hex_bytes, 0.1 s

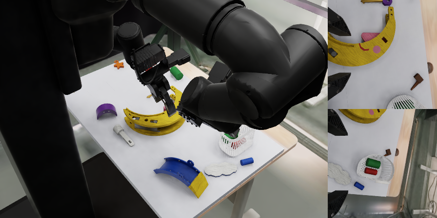R 165 722 706, 35 82 46, 80 0 -60, 107. L 9 797 869, 22 96 16, 52 2 -85, 79. Camera 898, 0 68 73, 100 0 0

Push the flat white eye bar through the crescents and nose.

8008008008008008000177F77FA8138077FD80041C
